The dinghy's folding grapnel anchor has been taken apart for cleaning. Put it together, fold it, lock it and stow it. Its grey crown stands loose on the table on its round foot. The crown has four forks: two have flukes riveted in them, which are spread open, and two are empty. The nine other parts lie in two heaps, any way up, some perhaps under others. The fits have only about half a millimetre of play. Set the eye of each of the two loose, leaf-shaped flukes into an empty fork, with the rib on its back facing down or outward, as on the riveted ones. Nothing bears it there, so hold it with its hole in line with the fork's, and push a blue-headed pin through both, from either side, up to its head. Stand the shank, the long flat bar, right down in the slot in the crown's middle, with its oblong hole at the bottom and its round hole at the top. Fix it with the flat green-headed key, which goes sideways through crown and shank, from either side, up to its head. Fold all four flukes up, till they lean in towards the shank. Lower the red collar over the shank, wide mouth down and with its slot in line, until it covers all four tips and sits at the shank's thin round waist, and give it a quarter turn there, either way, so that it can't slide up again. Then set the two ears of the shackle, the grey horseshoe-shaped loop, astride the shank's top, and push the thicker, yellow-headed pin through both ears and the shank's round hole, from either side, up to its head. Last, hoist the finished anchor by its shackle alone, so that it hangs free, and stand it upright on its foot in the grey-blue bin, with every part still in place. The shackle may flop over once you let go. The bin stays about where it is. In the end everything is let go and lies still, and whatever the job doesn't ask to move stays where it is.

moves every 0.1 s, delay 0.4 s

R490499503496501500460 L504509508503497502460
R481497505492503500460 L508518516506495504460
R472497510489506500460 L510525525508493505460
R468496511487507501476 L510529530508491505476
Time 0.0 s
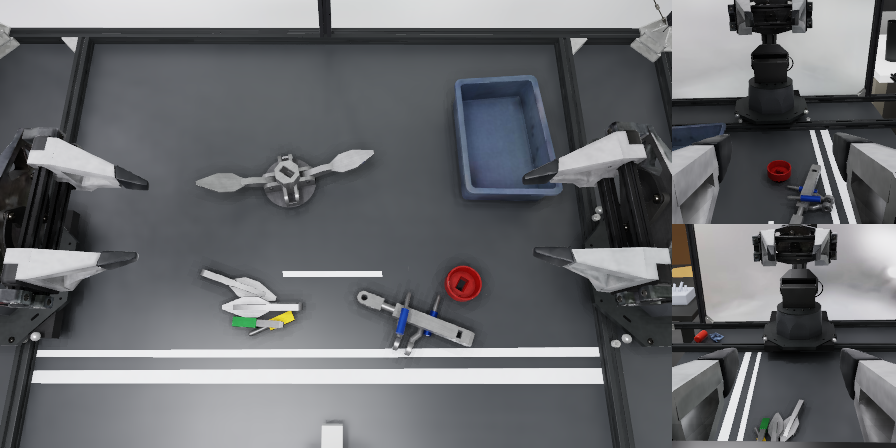C573 R545590280400493498498502600057 L465593278600500496496501400058

R467497511487507501492 L509528529508492505492
R468500513489508500500 L506529527507493506500
R469504514490509500500 L503530528508493507500
R470506514491510500500 L502530528507494507500
R472509515492511500500 L500531527506495507500
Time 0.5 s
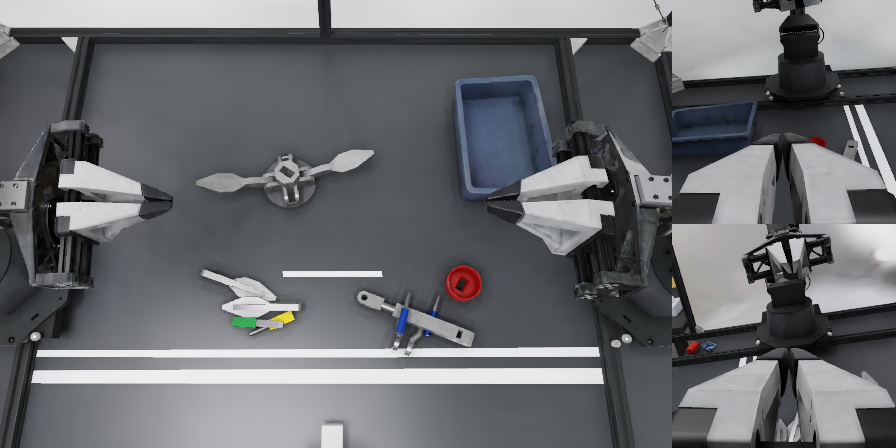C573 R534592284400496507506518598000 L469603287600508506505511401000

R474511516493511499500 L497532527505495506500
R476513517493512499500 L496532525504495507500
R478515516494512498500 L493533523503496507500
R480517515496512498500 L490534521502497507500
R482518515496512498500 L488534522501496507500
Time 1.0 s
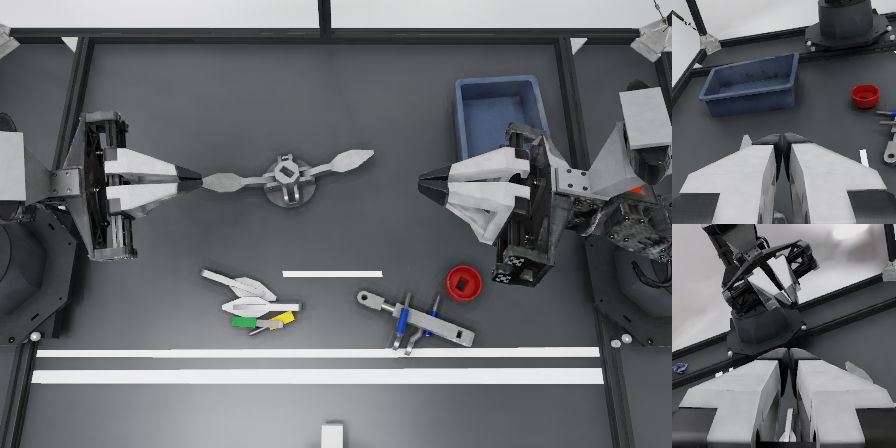C573 R523599291402502522521530593000 L470616297597518515511521403000

R485519515497513497500 L486534519500497507500
R487520514498513497500 L484534516499497507500
R488521513499512497500 L483534515498498507500
R491522513499512497500 L480534511496498506500
R493524513499512496500 L477534508494498505500
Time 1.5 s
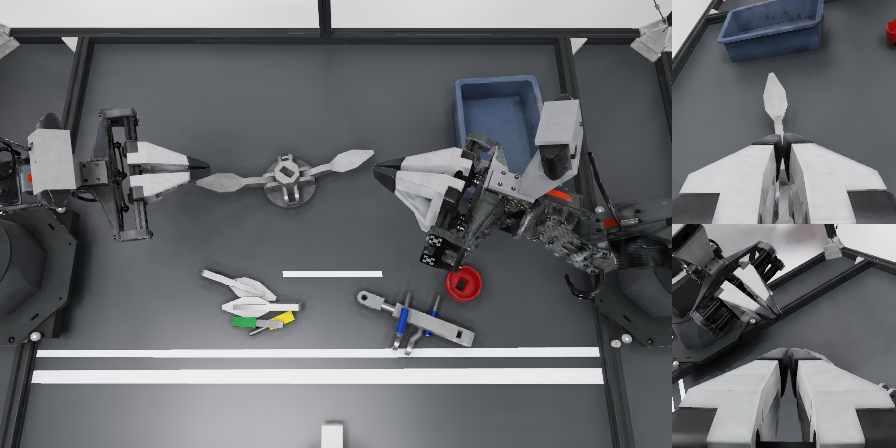C573 R514610299409511540542536583000 L467632307594529521513525404000

R495523512500512496500 L477533506493498505500
R498526512500513495500 L475532502490497503500
R500527512501514494500 L472530497487496502500
R500522509501511495500 L476523495488497501500
R502523509501511495500 L480516494489497500500
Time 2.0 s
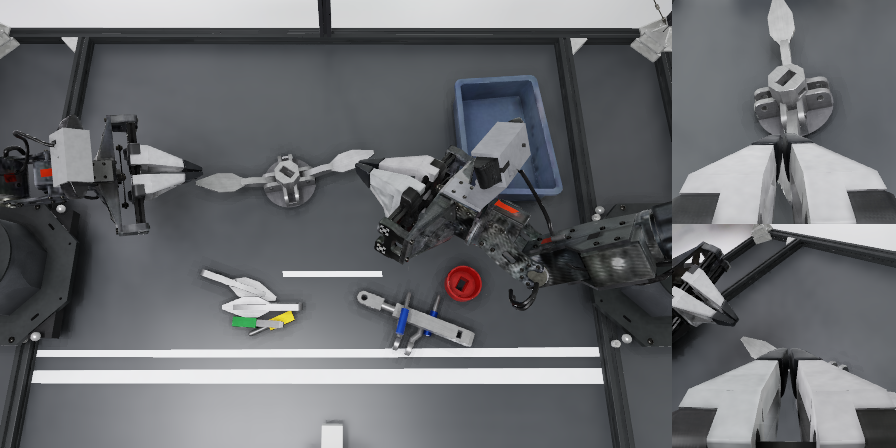C573 R511624306421521558561534572000 L459648313589540521514521403000

R505525509502512494500 L484512492490497499500
R505521507502510494500 L487507492492498498500
R507521507502511494500 L492502495496499498500
R509524506503512493500 L495500496
R509520505503510494500 L497499496
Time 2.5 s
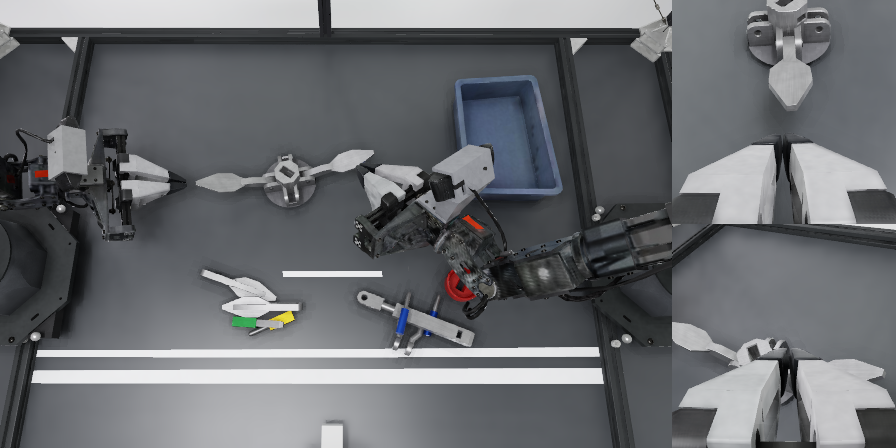C573 R512640312437529572578525557000 L450659312587546518518504402000

R509516503502509495500 L498498497
R508513503502508496500 L498499497
R508511502502507496500 L497498496
R506508501502505497500 L498498497
R503503500502503498500 L499498499
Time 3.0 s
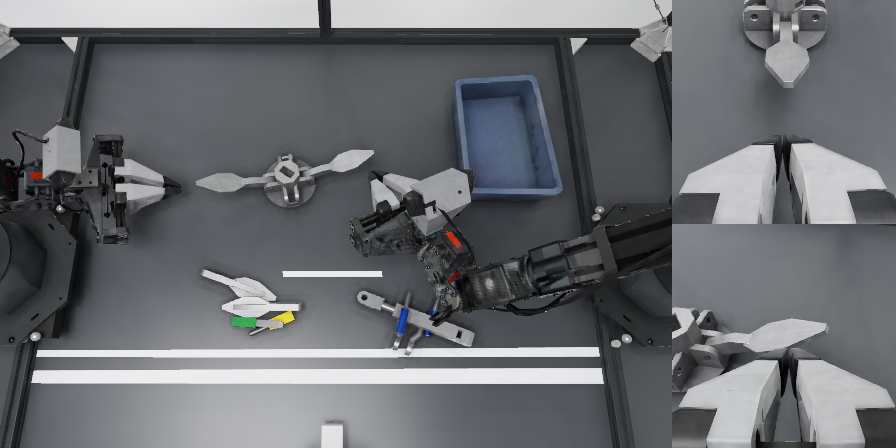C573 R517653316456534583590512543000 L448661312588545516519499402000

R502501500502503499500
R502500499502502499500
R502499499502502499500
R501499499502502499500
R501498499501502499500
